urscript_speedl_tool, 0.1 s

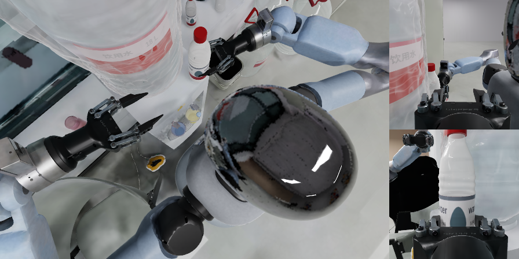R 6 572 303, -89 8 -45, -45 0 89, 59. L -90 394 121, 79 27 56, 58 0 -82, 57. Camera 1467, 0 98 18, 100 0 0

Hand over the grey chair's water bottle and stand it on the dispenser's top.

speedl(in_tool([-0.004, 0.007, -0.007, -0.05, -0.01, -0.01]), a=5) # right
rq_move(63) # right
speedl(in_tool([0.000, 0.000, 0.000, 0.00, 0.00, 0.00]), a=5) # left
rq_move(111) # left
